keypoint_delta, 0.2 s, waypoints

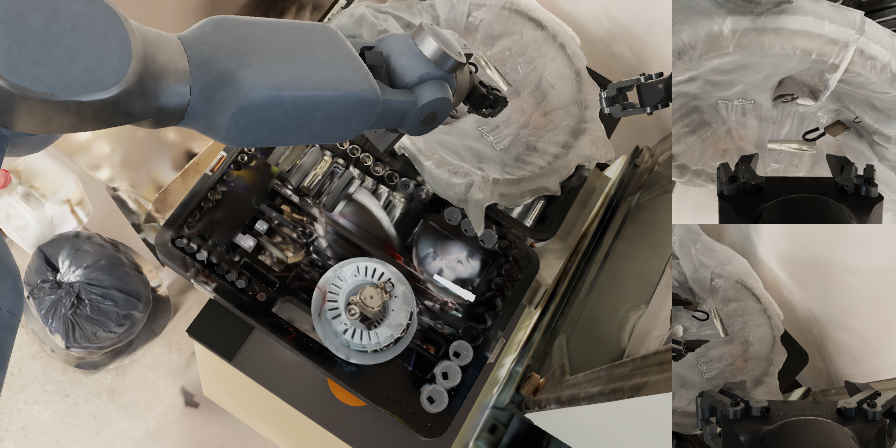R 456 639 417, 24 84 49, 92 -36 17, 103. L 317 793 512, 55 67 50, -66 -3 75, 75. Camera 870, 14 93 34, 99 -15 0

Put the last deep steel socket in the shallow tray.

R500500500500500500499500500 L502502502497500504504499498
